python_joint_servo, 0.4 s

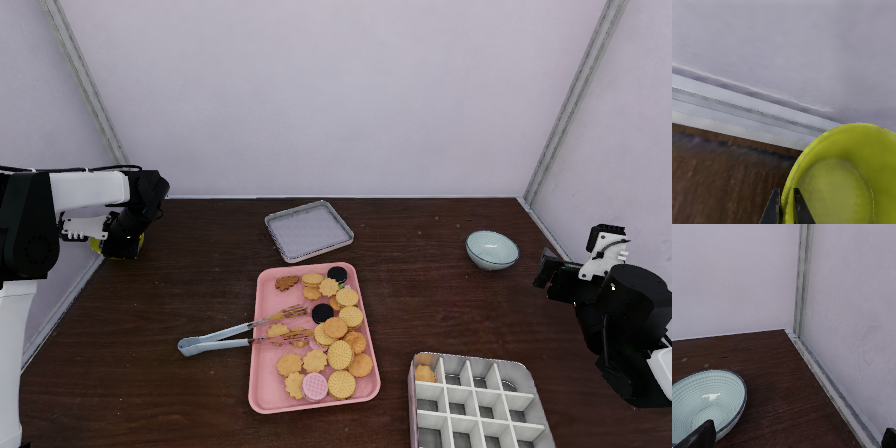R joints 7 80 11 63 25 2, 348 -434 142, 94 -32 -11, -32 -95 2, 94. L joints 0 136 107 -55 -44 -106, 474 521 42, 8 70 -71, 94 19 29, 9. Camera -80 3 575, 78 0 -63, 0 -100 0
right.servo_j([0.117, 1.390, 0.186, 1.096, 0.437, 0.040])
right.gripper.move(0.094)
left.servo_j([0.003, 2.365, 1.864, -0.955, -0.768, -1.841])
left.gripper.move(0.009)

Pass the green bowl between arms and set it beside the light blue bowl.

right.servo_j([0.150, 1.297, 0.222, 0.924, 0.446, 0.055])
right.gripper.move(0.053)
left.servo_j([-0.002, 2.341, 1.928, -1.048, -0.768, -1.849])
left.gripper.move(0.000)
